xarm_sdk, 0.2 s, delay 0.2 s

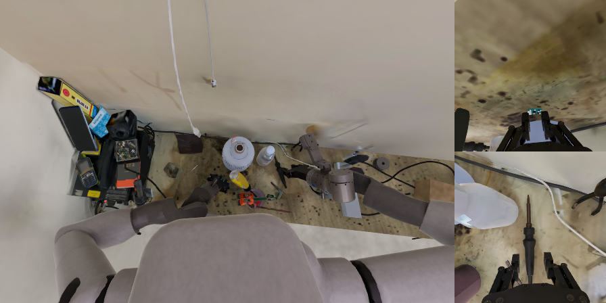R 273 -233 83, 36 28 -89, 25 -95 -20, 34. L 253 19 27, 35 -30 -89, 66 75 1, 17. Camera 134 9 924, 25 -1 -97, -6 -100 0
right.set_servo_cartesian([273.0, -232.5, 83.1, -167.5, -24.4, 9.6])
right.set_gripper_position(396)
left.set_servo_cartesian([253.5, 19.2, 26.7, 179.4, 27.3, 138.5])
left.set_gripper_position(198)

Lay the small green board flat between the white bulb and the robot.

right.set_servo_cartesian([273.1, -232.5, 83.2, -167.5, -24.4, 9.6])
right.set_gripper_position(397)
left.set_servo_cartesian([247.4, 14.6, 27.1, 179.9, 27.5, 137.9])
left.set_gripper_position(0)
